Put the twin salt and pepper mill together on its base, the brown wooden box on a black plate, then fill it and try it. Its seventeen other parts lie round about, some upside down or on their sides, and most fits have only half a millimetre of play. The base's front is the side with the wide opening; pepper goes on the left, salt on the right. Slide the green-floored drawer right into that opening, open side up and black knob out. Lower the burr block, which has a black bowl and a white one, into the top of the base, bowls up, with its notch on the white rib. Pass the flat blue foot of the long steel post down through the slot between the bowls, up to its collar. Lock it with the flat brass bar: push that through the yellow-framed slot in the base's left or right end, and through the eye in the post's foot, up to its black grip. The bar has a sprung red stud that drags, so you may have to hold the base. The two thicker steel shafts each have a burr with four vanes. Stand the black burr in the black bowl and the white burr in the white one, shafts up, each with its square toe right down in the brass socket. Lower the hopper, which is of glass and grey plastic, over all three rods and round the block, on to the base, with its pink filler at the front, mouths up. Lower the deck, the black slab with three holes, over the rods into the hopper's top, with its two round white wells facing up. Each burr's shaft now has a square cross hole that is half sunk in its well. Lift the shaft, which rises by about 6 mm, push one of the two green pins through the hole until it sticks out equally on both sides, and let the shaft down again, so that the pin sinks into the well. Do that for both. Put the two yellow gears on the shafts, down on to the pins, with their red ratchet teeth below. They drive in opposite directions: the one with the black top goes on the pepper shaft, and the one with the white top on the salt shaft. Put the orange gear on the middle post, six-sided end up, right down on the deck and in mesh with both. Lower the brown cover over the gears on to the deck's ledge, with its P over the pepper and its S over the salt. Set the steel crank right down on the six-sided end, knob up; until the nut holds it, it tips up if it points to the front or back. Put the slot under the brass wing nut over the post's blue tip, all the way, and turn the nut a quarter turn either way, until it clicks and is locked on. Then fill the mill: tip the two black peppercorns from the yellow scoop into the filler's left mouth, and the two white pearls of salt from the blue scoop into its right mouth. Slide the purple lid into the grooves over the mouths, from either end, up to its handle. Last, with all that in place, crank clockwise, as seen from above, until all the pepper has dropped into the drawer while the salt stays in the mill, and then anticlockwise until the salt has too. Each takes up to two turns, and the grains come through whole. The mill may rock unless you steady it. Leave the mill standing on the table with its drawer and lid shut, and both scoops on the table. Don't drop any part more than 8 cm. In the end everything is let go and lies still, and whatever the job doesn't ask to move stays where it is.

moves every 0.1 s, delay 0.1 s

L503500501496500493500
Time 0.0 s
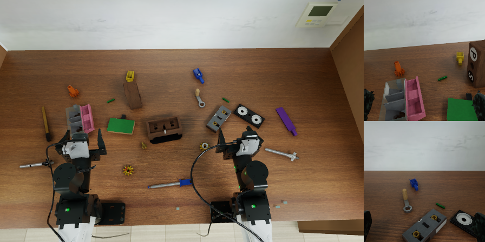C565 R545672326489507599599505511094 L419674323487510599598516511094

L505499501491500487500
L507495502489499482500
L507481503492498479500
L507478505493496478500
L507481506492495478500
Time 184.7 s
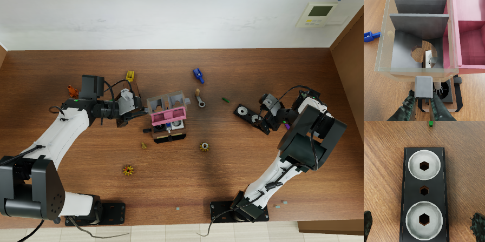C565 R580708355448577538561501580093 L469675342581554524518516403014

L482569480484495520490
L482569480484495520490
L482568480484495520490
L482568480484495520490
L482567481485495520490
L482567481485495520490
L500500500500500500490
hold
L499506499
L499506499
L499505499497499503490
L499503498497499504490
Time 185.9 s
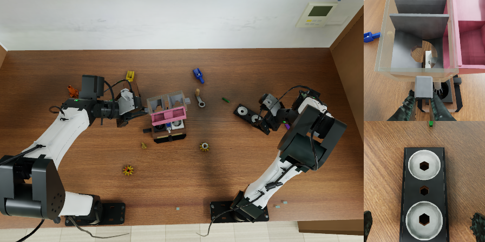C565 R580708355448577538561501580093 L469675342581554524518515403014

L498502498496499505490
L498500498496499506490
L498499498496499506490
L498498498497499506490
L498498498497499506490
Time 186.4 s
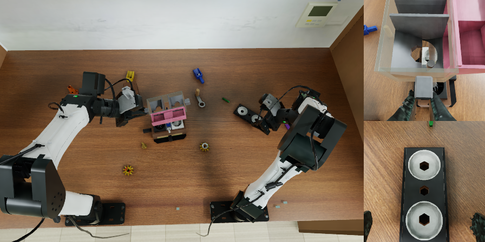C565 R580708355448577538561501580093 L469674342578559521518510402014

L498498498496499507490
L498498498496499507490
L498498498496499507490
L498499497496499507490
L498499497495499507490
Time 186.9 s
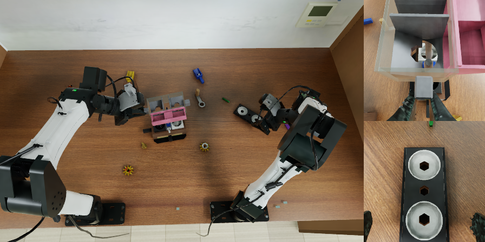C565 R580708355448577538561501580093 L468672340574565517518506402014

L497499497495499507490
L497498498495499507490
L497500498496499507490
L498501498497499506490
L498505498497499504490
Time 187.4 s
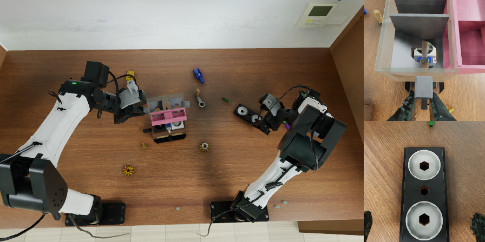C565 R580708355448577538561501580093 L468670340569571513518501402014

L498508498498499503490
L498509498498499502490
L498511497498499502490
L499510497
L498511496497499502490
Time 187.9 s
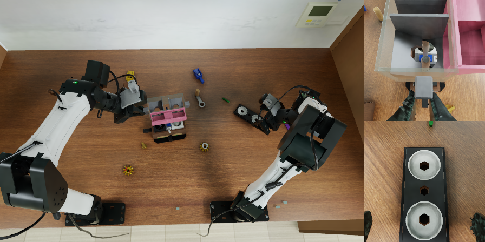C565 R580708355448577538561501580093 L468671340568572514518501402014

L498511495497499502490
L498511495497499502490
L499511495497499502490
L499511494497499502490
L499509494497499501490
L498506496
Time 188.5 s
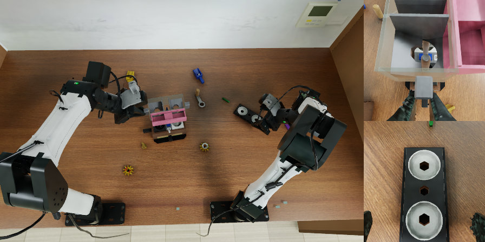C565 R580708355448577538561501580093 L468672340567573513519500402014

L499502498
hold
hold
hold
hold
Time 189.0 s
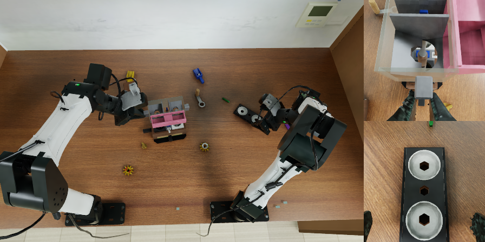C565 R580708355448577538561501580093 L468674339567573512519499402014

L500498500
L500498500
L500498500
L500498500
L500498500
L500500500
L499503500502501499490
L499505500
L499506499
L500507500502501499490
L500508500
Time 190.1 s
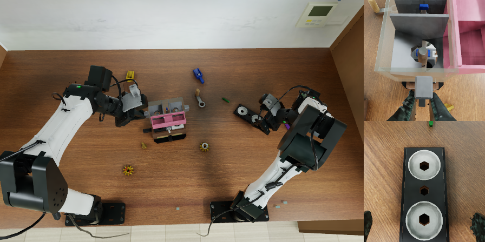C565 R580708355448577538561501580093 L468676339567573513519500402014

L500510499
L500511499
L500514499
L500517498502501499490
L501520497
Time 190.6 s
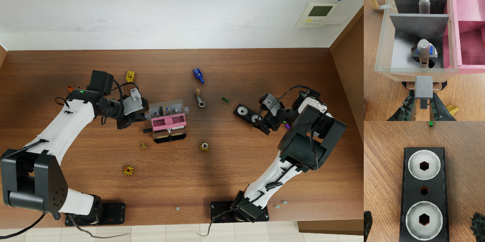C565 R580708355448577538561501580093 L468681339567573515519502402014

L501521496501501499490
L500513497
L500512497
L501511499501501499490
L501512499
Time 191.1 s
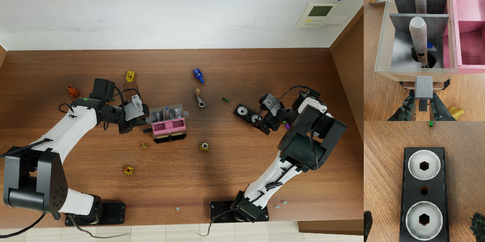C565 R580708355448577538561501580093 L468688339567572517520505402014

L501510498
L501509498
L501510499
L501512499
L501514499
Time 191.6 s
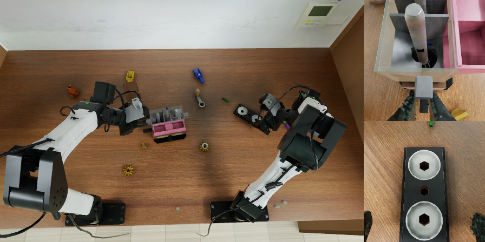C565 R580708355448577538560501580093 L468690339568571518520506402014

L501512498
L500511498497501500490
L501508498
L501507499
L501507499
L501507499
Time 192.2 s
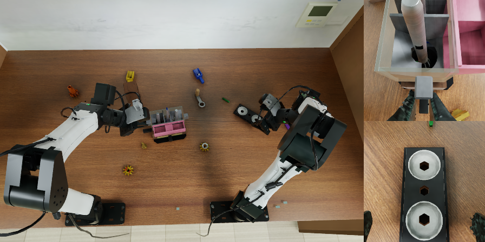C565 R580708355448577538560501580093 L468692338568571518520506402014

L501506499
L501503499
hold
hold
hold
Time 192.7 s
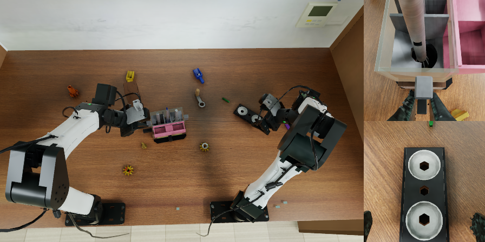C565 R580708355448577538560501580093 L468693338568572517519504402014

hold
L501501499
L501504499499501500490
L501506499
L501508499497501500490
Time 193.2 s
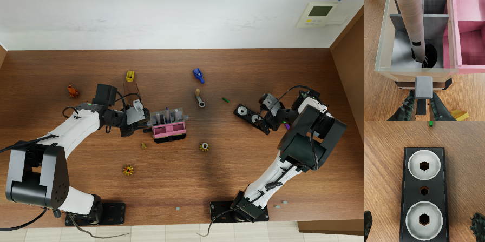C565 R580708355448577538560501580093 L468694338568572516519504402014

L500508498
L500508499497500501490
L500509498496500501490
L500507497497500501490
L500505497
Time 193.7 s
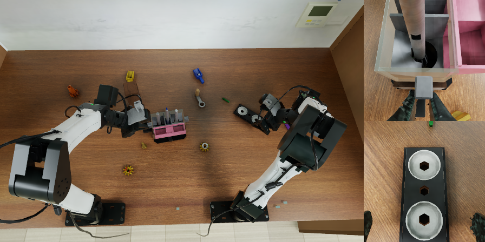C565 R580708355448577538560501580093 L468697338568572514518502402014

L500502497
L500502497
L500502497
L500502497
L500502497
L500502497
L500502497
L500502498
L499502498
L499502498
L500501498
hold
L500501499499500500540
L500501499499500500540
L499501500500500501533
L497502503501499502507
